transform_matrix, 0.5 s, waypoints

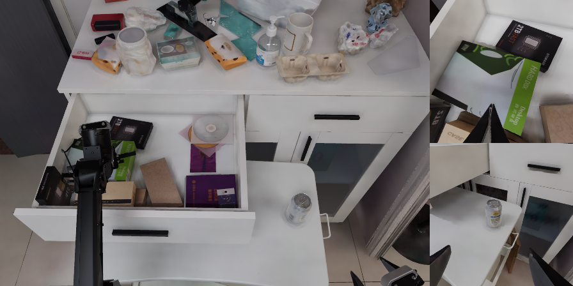R 253 -279 210, 84 48 -26, 49 -87 0, 88. L 439 442 297, 61 35 -71, 44 -90 -7, 0. Camera -33 71 1076, 58 8 -81, 13 -99 0
right matrix: 0.225 0.492 0.841 0.253 0.126 -0.871 0.476 -0.279 0.966 -0.001 -0.258 0.210; gripper: 0.088
left matrix: 0.664 0.435 0.608 0.439 0.265 -0.897 0.353 0.442 0.699 -0.074 -0.711 0.297; gripper: 0.000

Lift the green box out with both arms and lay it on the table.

right matrix: 0.225 0.492 0.841 0.253 0.126 -0.870 0.476 -0.279 0.966 -0.001 -0.258 0.210
left matrix: 0.547 0.693 0.470 0.489 0.380 -0.706 0.597 0.375 0.746 -0.148 -0.649 0.238; gripper: 0.001
